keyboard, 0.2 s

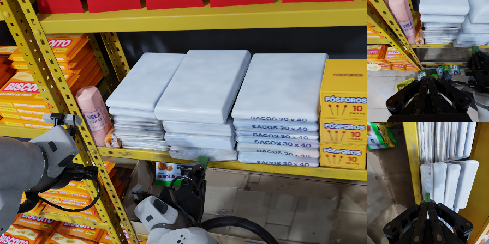R -114 734 756, 33 0 94, 0 -100 0, 0. L -356 677 716, 19 77 61, 95 0 -30, 0. Camera 1056, -13 62 77, 98 21 0

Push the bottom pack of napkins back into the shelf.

R> a4 r3 s37 q1
